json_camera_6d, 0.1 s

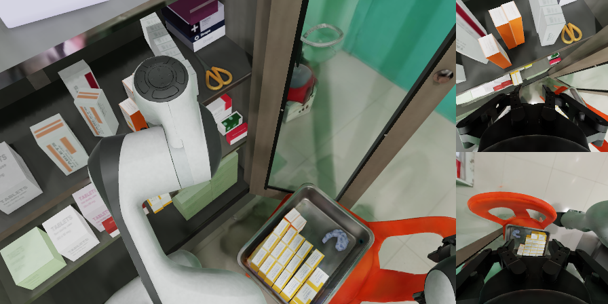R 394 250 659, -1 50 87, -57 71 -42, 85. L -112 -36 741, -8 17 98, 96 -25 13, 47. Camera 1164, 0 -50 -87
{"right": {"position": [0.394, 0.250, 0.659], "rotation": [0.821, 0.500, -0.276, -0.571, 0.708, -0.415], "gripper": 0.085}, "left": {"position": [-0.112, -0.036, 0.741], "rotation": [-0.269, -0.952, 0.147, 0.960, -0.252, 0.125], "gripper": 0.047}}

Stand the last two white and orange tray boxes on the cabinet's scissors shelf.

{"right": {"position": [0.394, 0.250, 0.659], "rotation": [0.821, 0.499, -0.277, -0.571, 0.708, -0.416], "gripper": 0.085}, "left": {"position": [-0.088, -0.019, 0.765], "rotation": [-0.167, -0.976, 0.142, 0.985, -0.158, 0.068], "gripper": 0.047}}
